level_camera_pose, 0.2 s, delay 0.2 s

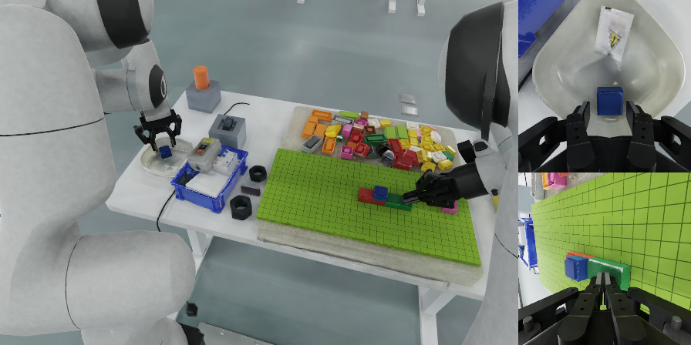R 370 635 499, -70 69 18, 67 72 -17, 1. L -290 689 748, -1 100 1, -91 0 -42, 43. Camera 679, 0 74 68, 100 0 0
R592659375430569518567572483001 L427672437499600501409500458043

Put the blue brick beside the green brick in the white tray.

R593661374431571517568571482000 L440644432500600500413500451043
